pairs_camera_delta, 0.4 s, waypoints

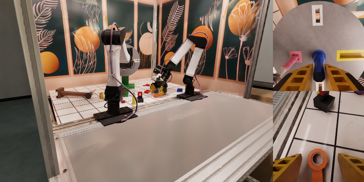R 140 12 1080, -51 79 -33, -72 -18 67, 59. L -99 -232 1165, -28 -25 93, 4 -97 -25, 16. Camera 328, 0 -96 -26

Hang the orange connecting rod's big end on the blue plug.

R: position x=+1 y=+14 z=+1 rotation rx=+1.6 ry=+1.1 rz=-0.8 grip=+1 | L: grip=-3
